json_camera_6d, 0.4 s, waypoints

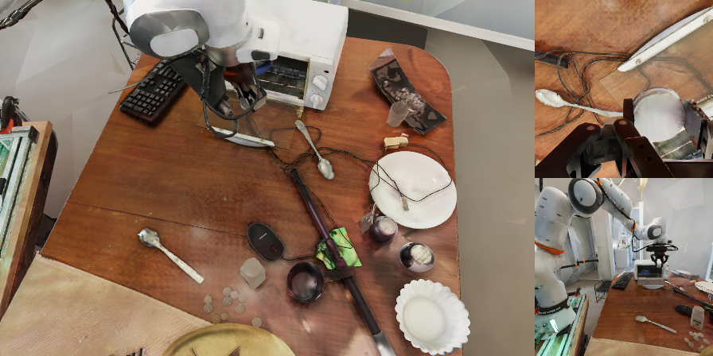R -42 -172 759, 13 35 93, -62 -70 35, 44. Camera 836, 0 -45 -89
{"arm": {"position": [-0.042, -0.172, 0.759], "rotation": [-0.777, 0.616, -0.127, -0.616, -0.705, 0.352], "gripper": 0.044}}

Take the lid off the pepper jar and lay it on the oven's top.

{"arm": {"position": [-0.044, -0.332, 0.805], "rotation": [-0.814, 0.581, 0.007, -0.535, -0.755, 0.380], "gripper": 0.004}}
